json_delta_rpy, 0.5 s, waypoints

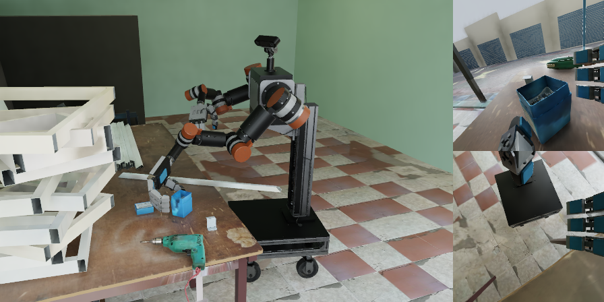R 412 -45 137, -35 -36 -87, -68 -54 50, 79, tips -101 -51 144, -124 -147 145, -98 -165 142, -69 -180 139. L 604 669 76, -82 49 -28, 48 87 13, 104, tips -103 48 144, -135 171 142, -105 186 141, -74 198 139. Base. Head 35 36. Camera 566 2254 856, -10 -93 -34, -99 11 0

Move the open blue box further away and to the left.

{"right": {"position": {"x": 0.0, "y": 0.0, "z": 0.1}, "grip": 0.57, "thumb": {"thumb_x": -0.1, "thumb_y": -0.5, "thumb_z": -0.2}, "index": {"index_x": 0.3, "index_y": 0.5, "index_z": 0.0}, "middle": {"middle_x": 0.3, "middle_y": 0.5, "middle_z": 0.0}, "ring": {"ring_x": 0.4, "ring_y": 0.6, "ring_z": 0.0}}, "left": {"position": {"x": -5.1, "y": 9.1, "z": -23.0}, "rotation": {"roll": 0.5, "pitch": 1.0, "yaw": 0.0}, "thumb": {"thumb_x": 0.4, "thumb_y": 0.2, "thumb_z": -0.1}, "index": {"index_x": 0.3, "index_y": -0.5, "index_z": 0.1}, "ring": {"ring_x": 0.3, "ring_y": -0.6, "ring_z": 0.1}}}
